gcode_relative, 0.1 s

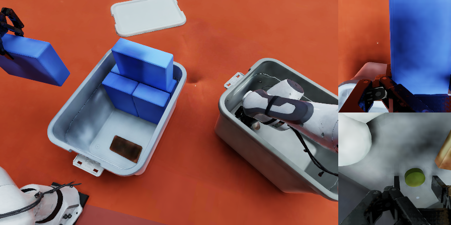R 571 -237 26, -15 28 -95, -94 -33 5, 50. L 407 576 429, 1 0 -100, 100 6 1, 71. Camera 135 -38 855, 44 15 -89, 32 -95 0

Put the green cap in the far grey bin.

T1 G91 G1 X1.2 Y-1.2 Z17.1 A0.0 B0.0 C0.0 S50.4
T2 G91 G1 X0.0 Y0.0 Z0.0 A0.0 B0.0 C0.0 S32.0
